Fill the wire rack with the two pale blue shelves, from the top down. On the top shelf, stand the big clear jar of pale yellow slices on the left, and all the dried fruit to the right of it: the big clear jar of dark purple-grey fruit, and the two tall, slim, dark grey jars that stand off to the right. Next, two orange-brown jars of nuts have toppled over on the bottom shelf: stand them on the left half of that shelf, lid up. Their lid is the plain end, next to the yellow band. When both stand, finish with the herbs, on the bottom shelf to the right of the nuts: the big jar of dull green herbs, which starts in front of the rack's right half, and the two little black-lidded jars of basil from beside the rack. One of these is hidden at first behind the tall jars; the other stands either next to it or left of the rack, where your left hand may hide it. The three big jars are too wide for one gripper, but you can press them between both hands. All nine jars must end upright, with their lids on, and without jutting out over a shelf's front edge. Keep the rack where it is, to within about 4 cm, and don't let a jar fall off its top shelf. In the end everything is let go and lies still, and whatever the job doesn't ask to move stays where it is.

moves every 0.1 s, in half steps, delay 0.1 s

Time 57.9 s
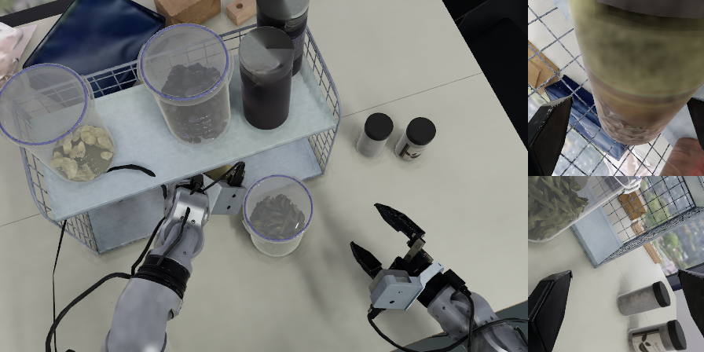C570 R540686301438524575533421552075e595661232 L474701332486570570461561431079e472655257

L490508505
L489504500
L494502500
hold
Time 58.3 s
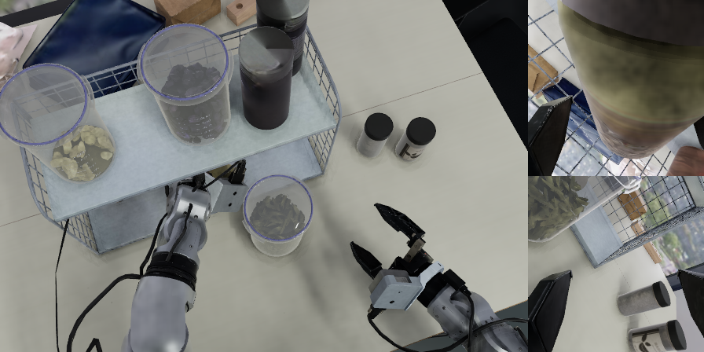C570 R540686301438524575533421552075e595661232 L473702333485570570462561430079e476656258

hold
hold
hold
L500500500499502502469
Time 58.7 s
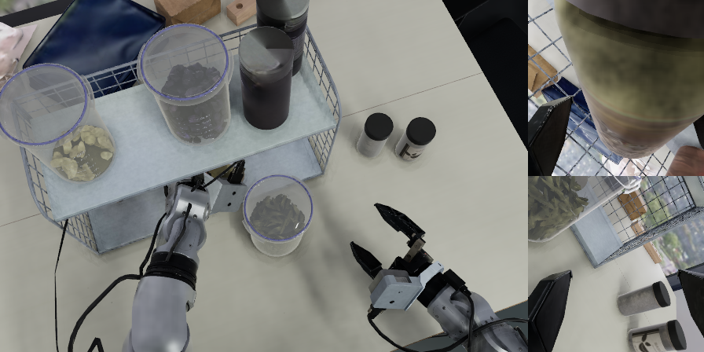C570 R540686301438524575533421552075e595661232 L473703333485570569462561430079e477656258

L500500500499500502469
L500500500500500500482
L500500500500500500487
L500500500500500500487
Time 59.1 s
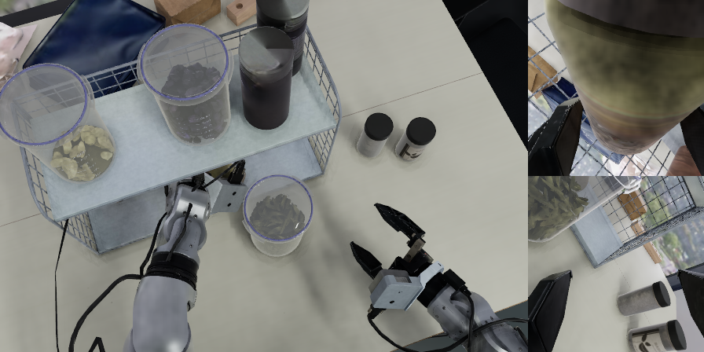C570 R540686301438524575533421552075e595661232 L473703333485570569461560430061e476656258

L496500499500500500487
L494490500512496491490
L490482499521490482490
L497478501523490478490
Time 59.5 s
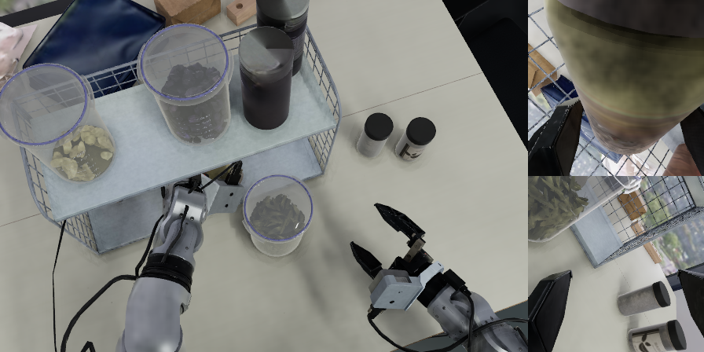C570 R540686301438524575533421552075e595661232 L469702332484568571466564431061e473657257

L509474505522494480490
L513480507515498486490
L501486504509496493490
L502490505
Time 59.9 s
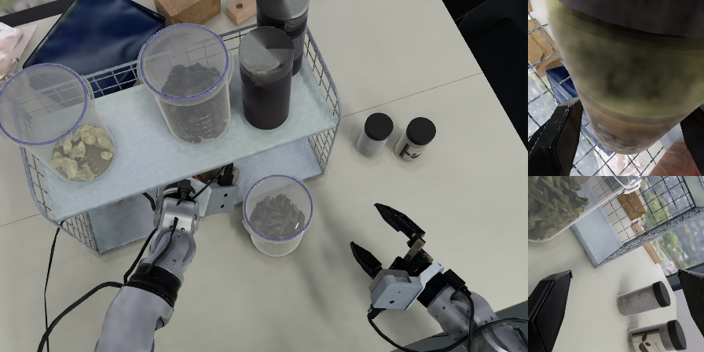C570 R540686301438524575533421552075e595661232 L470700332487563576472572436061e467658255

L501492504
L501492504
L501492504
L501494503
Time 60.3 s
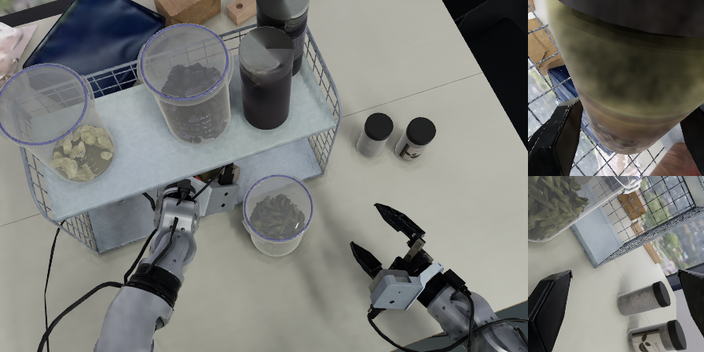C570 R540686301438524575533421552075e595661232 L470700332487563577473572436061e467658255

L501496503
hold
hold
hold
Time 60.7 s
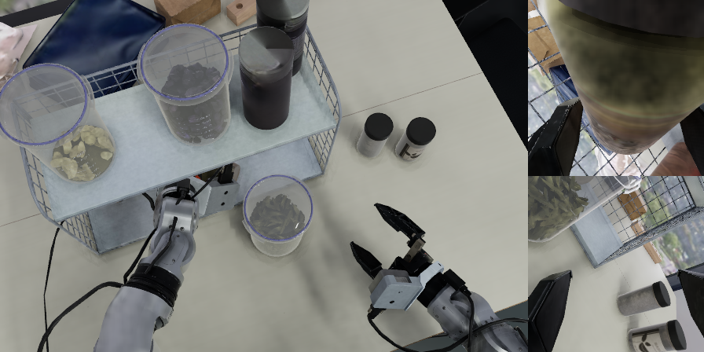C570 R540686301438524575533421552075e595661232 L470699332487562577474573437061e466658254

hold
L496492499510494489490
L492486499519488477490
L494484500527480465490
L495482502530476458490
L495482502531472456490
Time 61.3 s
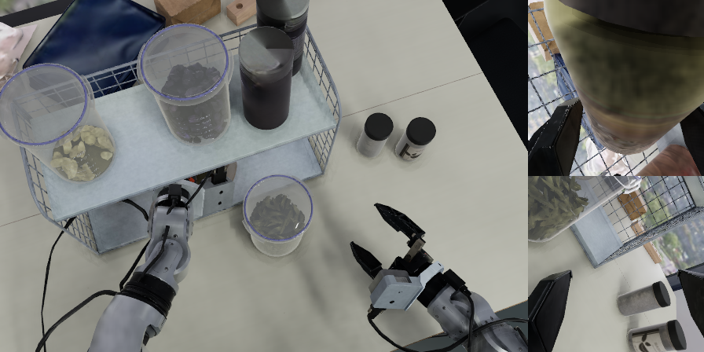C570 R540686301438524575533421552075e595661232 L469698332489554584494584445061e464661252

L495484502529470455490
L496486505529470455490
L501490504529472453490
L499490504529474453490
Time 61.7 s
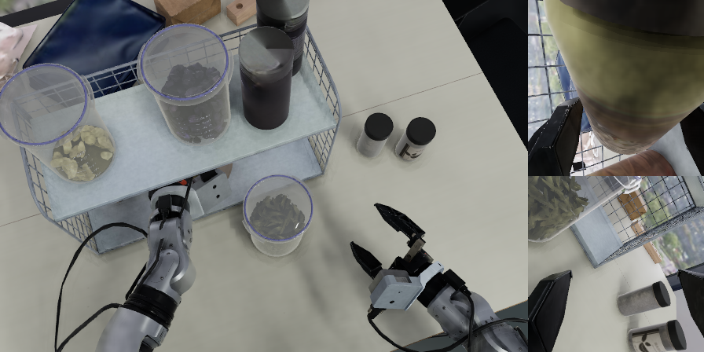C570 R540686301438524575533421552075e595661232 L467698332485543589527588462061e465666249

L499490504529474453490
L501490504529474453490
L503492503529476453490
L501494503530476451490
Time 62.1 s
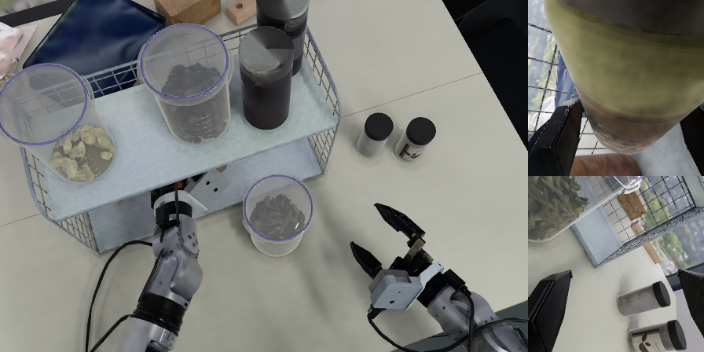C570 R540686301438524575533421552075e595661232 L466698332479533592556581483061e468671247

L501494503530478451490
L502494505531480449490
L503494503530480451490
L503494503529480449490
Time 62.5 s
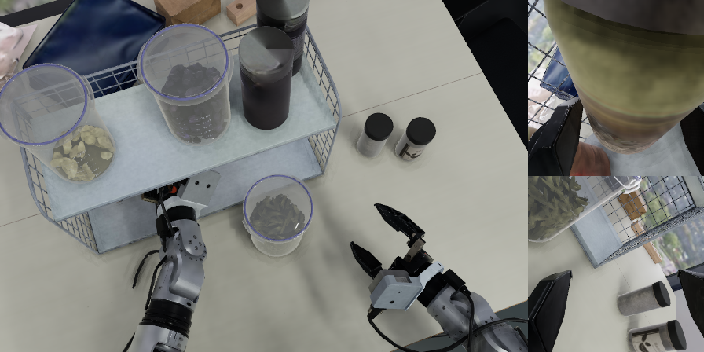C570 R540686301438524575533421552075e595661232 L465698332473526593578563506061e472674246

L503494503527482448490
L501494503521482446490
L501496503516482444490
L501496504502482446490
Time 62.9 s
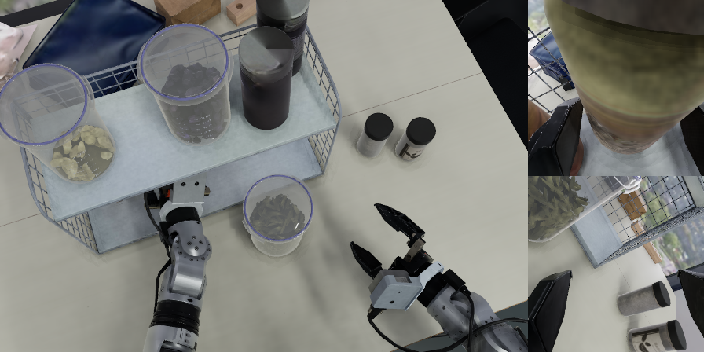C570 R540686301438524575533421552075e595661232 L464699332467525591591534524061e475675247

L501498504493484447490
L501498504485486452490
L505500504484488456490
L509504505488494468490
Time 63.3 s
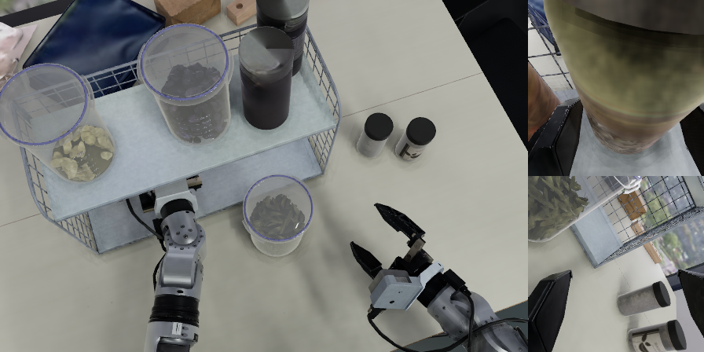C570 R540686301438524575533421552075e595661232 L462701332465544583594509534061e476673249

L511508506495498479490
L511504506499502491490
L511502504
L514500503
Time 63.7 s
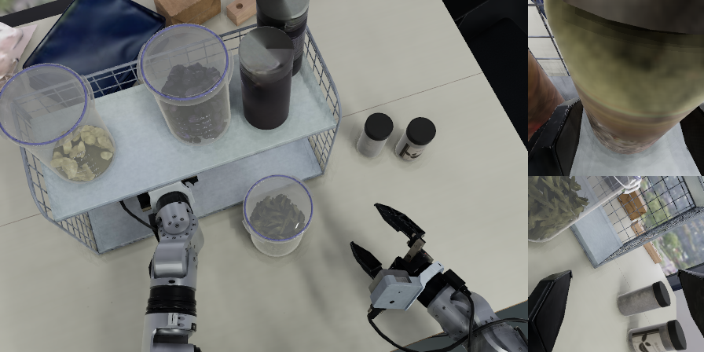C570 R540686301438524575533421552075e595661232 L461702332467549580593501538061e476671251

L514500503
L514500503
L514500503
L512500502
L510500501
L506500502
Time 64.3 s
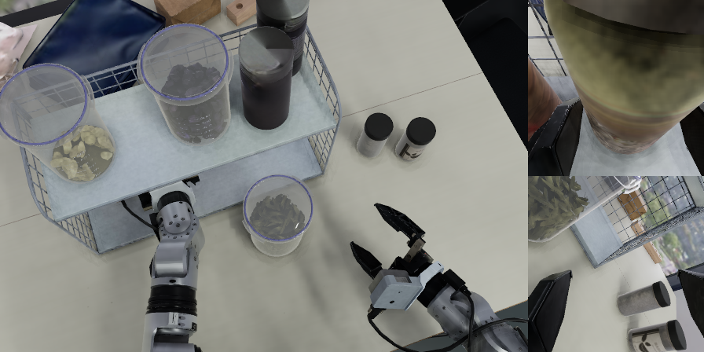C570 R540686301438524575533421552075e595661232 L462702332468549581593502536061e476671251

hold
hold
hold
hold
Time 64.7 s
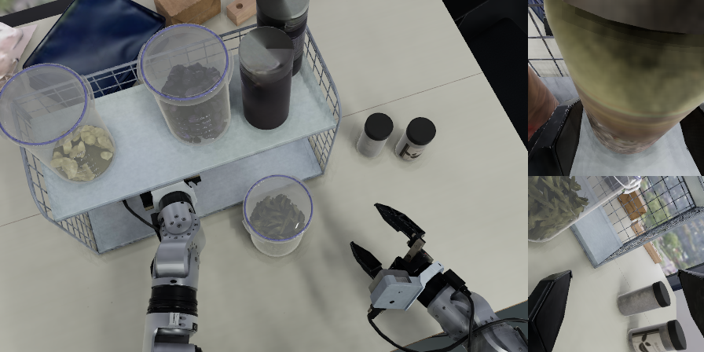C570 R540686301438524575533421552075e594661232 L462702333468549581593501536061e476671251

R492504504505492498460 L500500500500498500514
R485508505513486494460 L500500500500498500514
R475516510524474487475 L509496474500500500510
R468522512529468483494 L515492450
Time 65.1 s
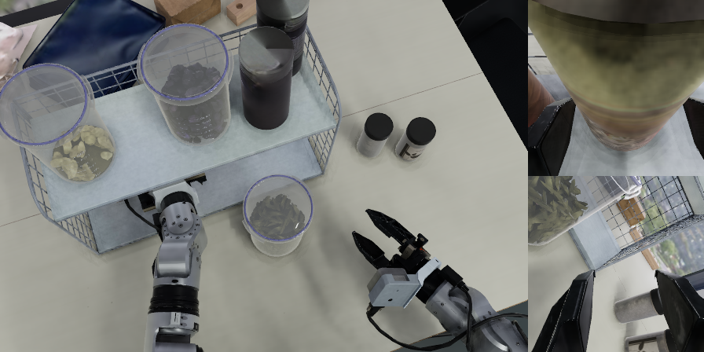C570 R538686303433519572528417548037e593663236 L463703331468550581593501536074e476674248

R462526516532464482500 L532484422506506506500
R462530516531462479500 L540468417512514515500
R464528519528464480500 L546476419520530535500
R466530518525468483500 L547476432528542548500
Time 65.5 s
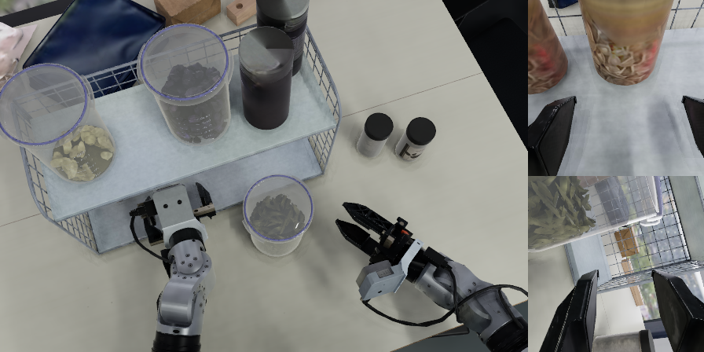C570 R530689307420513558508406533037e590667245 L469704316471546584596508528074e474684234

R473526516519474488500 L550480448532550560500
R478522515517478489500 L553480457533554563500
R485516512512486491500 L554476466527552567500
R488514509506490494500 L553472470521550567500
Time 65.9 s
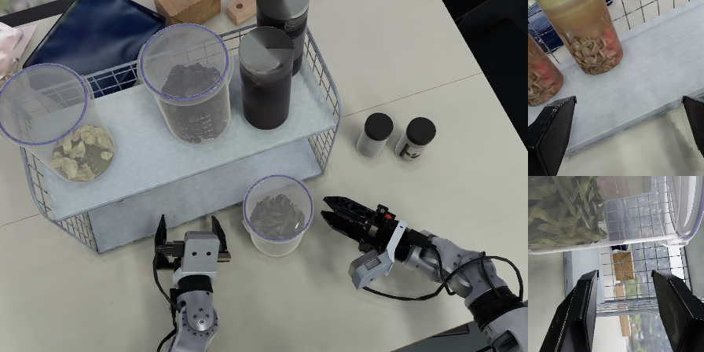C570 R526692310414512549499403523037e586669252 L475703308484526595593537505074e467687223

R494506504503494497500 L555464477514548569500
R497500503 L549460481508544568500
R499496502 L546462484508540567500
R499494504 L538470482511538565500
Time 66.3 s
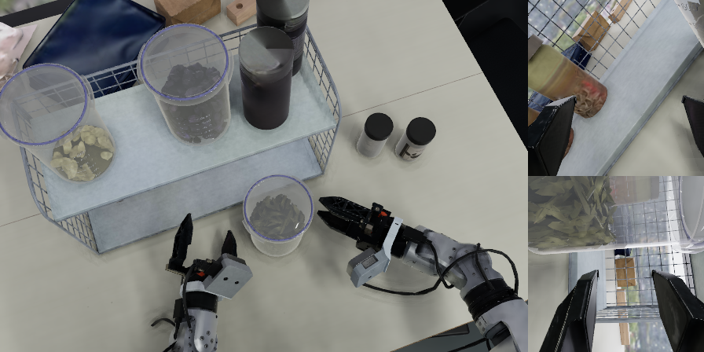C570 R525694311412514546496402521037e584670255 L486696304508517598564575482074e458682221

R499494504 L532478482514538562500
R498494506 L530480481517540559500
R499494504 L528484482520536552500
R499496502 L526486481522534546500
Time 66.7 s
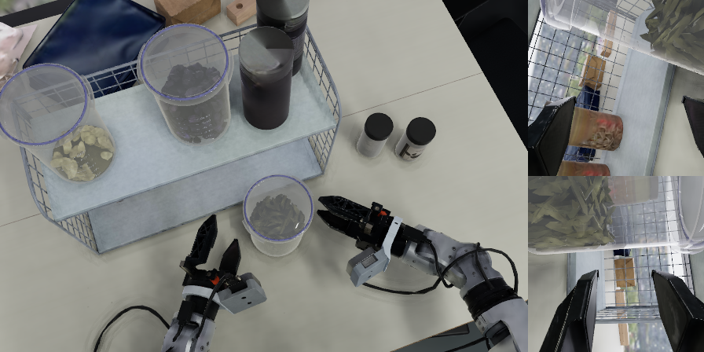C570 R525693311412513546496402521037e584670255 L491693301527515595527594477074e452676223

L520488486518524532500
L510492491513516524500
L501494496509506512500
L493492502506502506500
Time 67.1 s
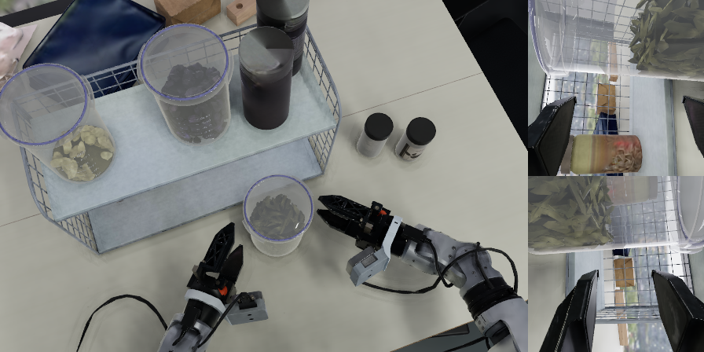C570 R525693311412513546496402521037e584670255 L495693299536513592511598482074e449673224

L492492504
L492492504
L490494505
L490494505
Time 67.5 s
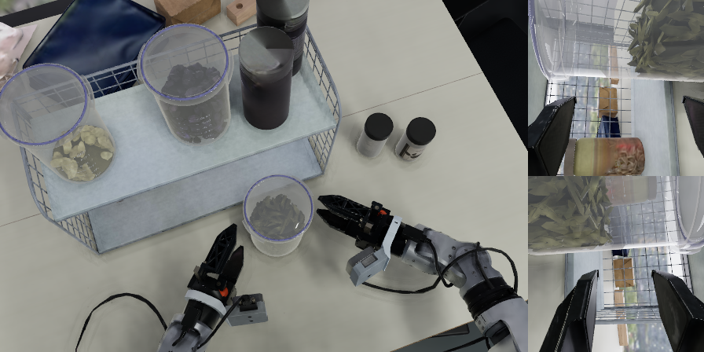C570 R525693311412513546496402521037e584670255 L495693298538513592509598482074e449673224

L490494505
L493494502
L496498501
hold
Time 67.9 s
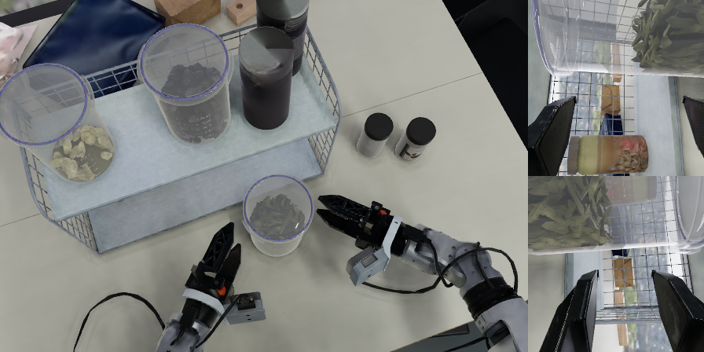C570 R525693311412513546496402521037e584670255 L494692299537512592509598484074e449673224

hold
hold
hold
R498500499 L504500501500500500462
R494500498 L506500502500500500462
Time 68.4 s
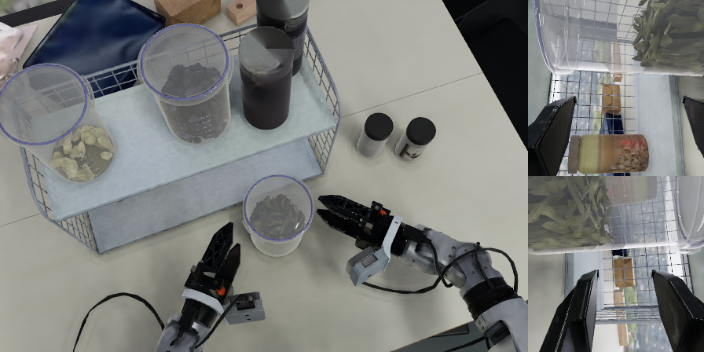C570 R525693311412513546496402521037e584670255 L494692299537512592509598484060e449673224

R491500497 L509500503500500500476
R489500496 L511502504498500499494
R485500495 L515502505
R483502494 L517502506
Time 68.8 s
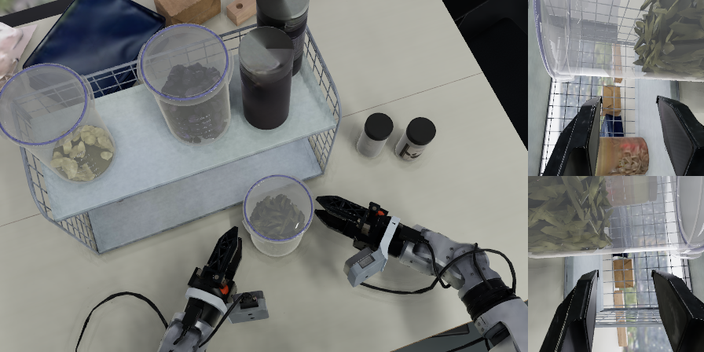C570 R523693310412513546496402520037e584670255 L496692299536512592510598484036e450674225

R478500490 L521500507
R475500487 L523500506
R476500483 L527500503
R479498482 L526500499
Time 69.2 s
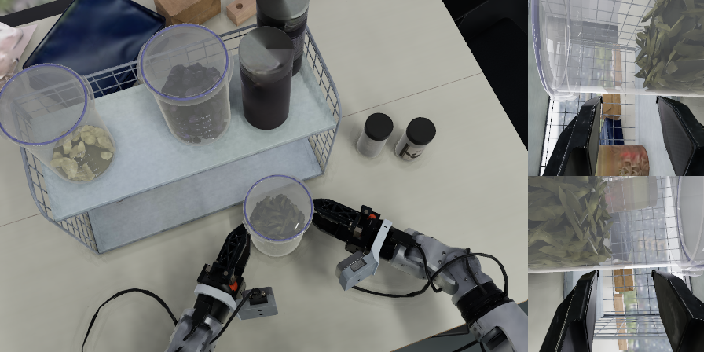C570 R521693309412513546496402521037e584671254 L499691301536512593510598484036e452675226

R483484488 L519484500
R483470494499500502500 L516470503
R482466496 L516464503501508498500
R482464496 L515464505503508497500
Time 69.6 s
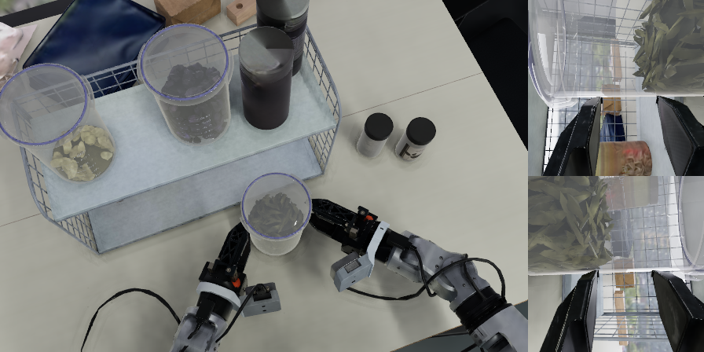C570 R520690310415515550496402522037e585671253 L498689302533514593507598483036e452675228

R486478493501496503500 L519476500501508496500
R486484493503494503500 L520484498501508496500
R486488491503494503500 L520488497501508496500
R489490490503494503500 L520490497501508496500
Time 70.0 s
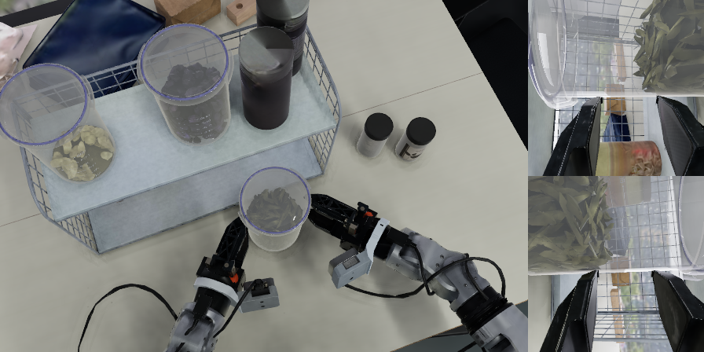C570 R519689310415515551496402522037e585671253 L498687302533514593507598483036e452674228

R487490489503494503500 L520490497501508496500
R487490489503494503500 L520490497501508496500
R489492490501494503500 L518492496501508496500
R489494488501494503500 L519494494501508496500
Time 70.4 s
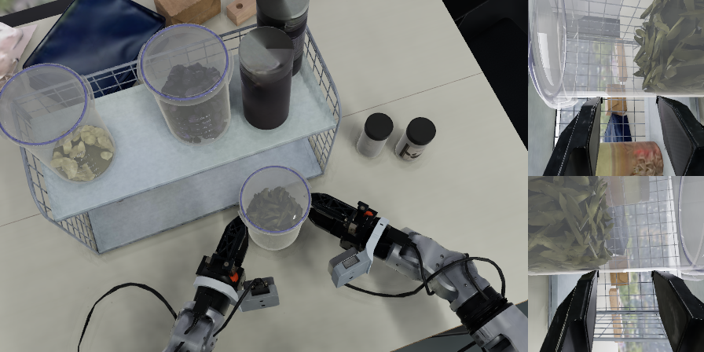C570 R519688310415514551496402521037e585671253 L498687303533513593507598483036e452673229

R489496488501494503500 L517496495501506496500
R489496490501494503500 L517496495501506496500
R489496490499494502500 L517496495501506498500
R491496490499494502500 L517496495499506497500
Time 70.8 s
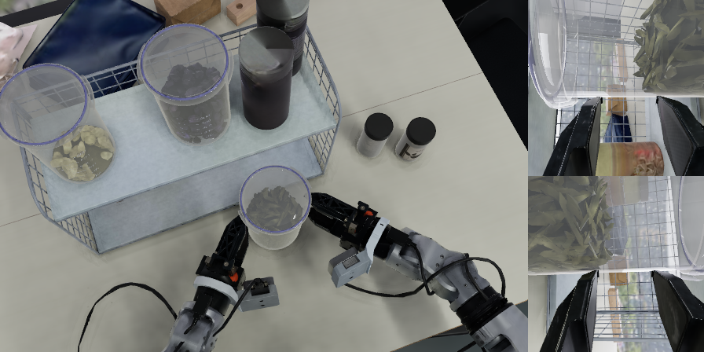C570 R519688310415514551496402521037e585671253 L498687303533513593507598484036e452673229

R489496490499494502500 L517496495499506497500
R489496490499494502500 L517496495501506496500
R489496490501494504500 L517496495501506496500
R491496490501494504500 L517494495501506496500
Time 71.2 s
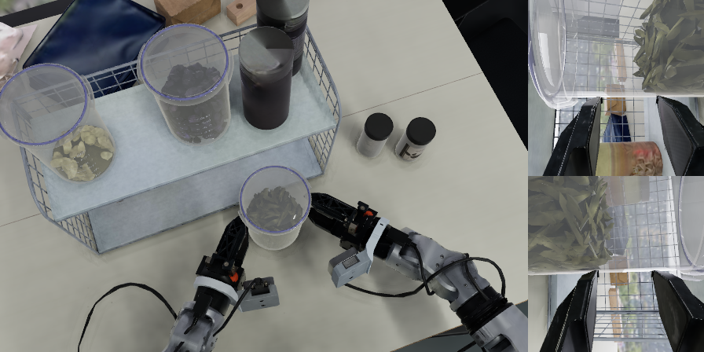C570 R519688310415514551496402521037e585671253 L498687303533514593507598483036e452673229

R491496490499494502500 L517496495501506498500
R489496490499494502500 L517496495501506498500
R489496490499494502500 L517496495501506498500
R489496490499494502500 L517496495501506496500
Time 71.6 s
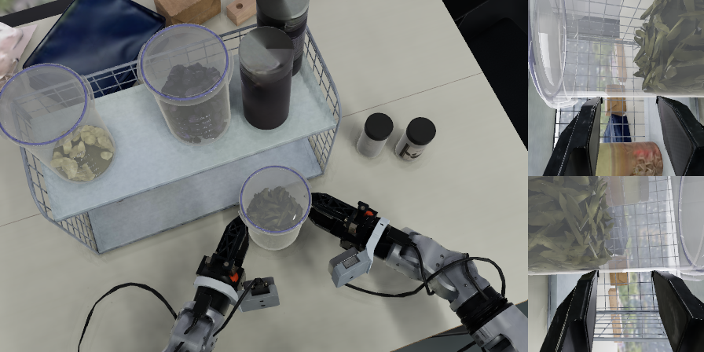C570 R519688310415514551496402521037e585671253 L498687303533514593507598483036e451673229

R489496490499494502500 L517496495501506496500
R478486509499500502500 L506486519501508498500
R467476528499508502500 L496476541501508498500
R453480555499516502500 L480480569500506500500
R446490568500518500500 L469490582
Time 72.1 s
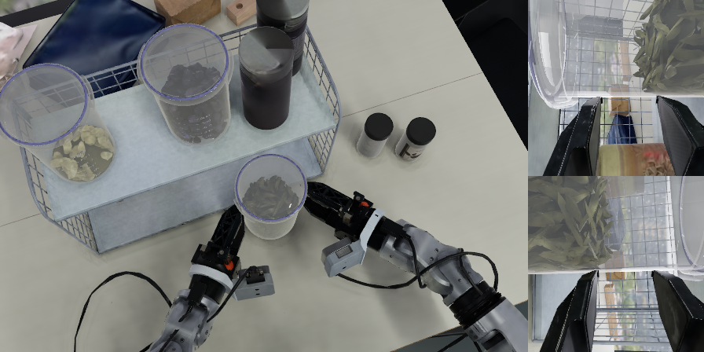C570 R516685317419514557498402521037e581672257 L494684310533513593506599484036e452671233

R442498575501518498500 L466498590496502499500
R445504578499520496500 L468502590495502496500
R448514569499518496500 L471512581497500497500
R451520561499516497500 L472520573496500499500
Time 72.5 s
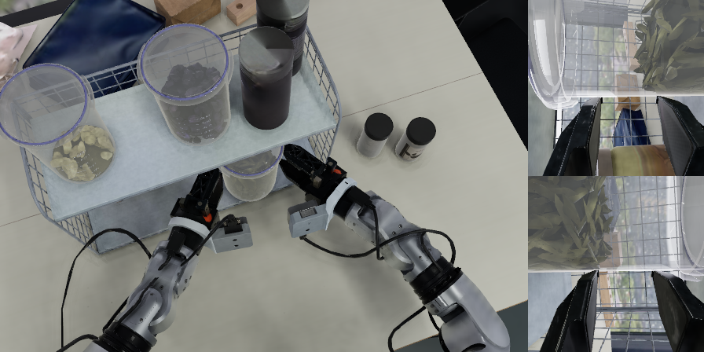C570 R508685332429515568500402521037e571675264 L486684326531514594505599484036e455667241

R464528536499508497500 L483526547
R474530519 L493528525
R479522499 L502520507
R482506496 L505504504
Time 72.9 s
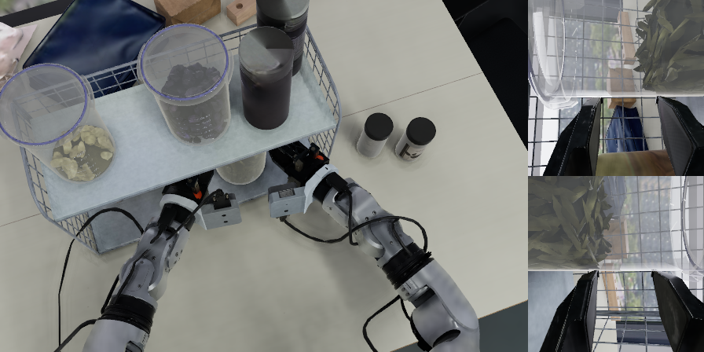C570 R505689338433516572500402521037e564676268 L483688332531515594507598483036e461666247

R494506500 L495504502
R506508506 L482506504
R516506508 L474504501
R524504511 L466504499
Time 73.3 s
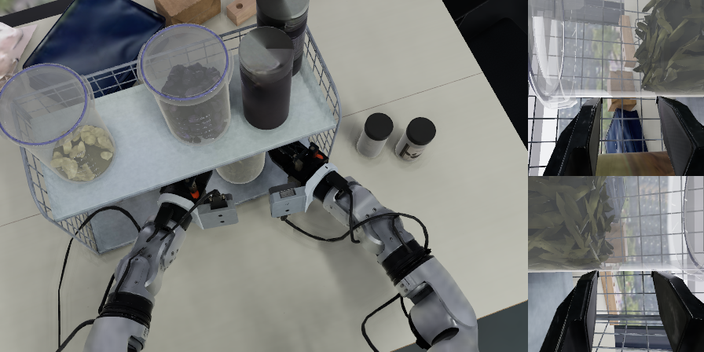C570 R505690337429515569500402521037e564675269 L483688332535514593507598482036e461665248

R521502512 L468502499
R519502513501508498500 L467502503501492504500
R515500512501508498500 L470502506501490504500
R513500511501508498500 L470502506501490504500
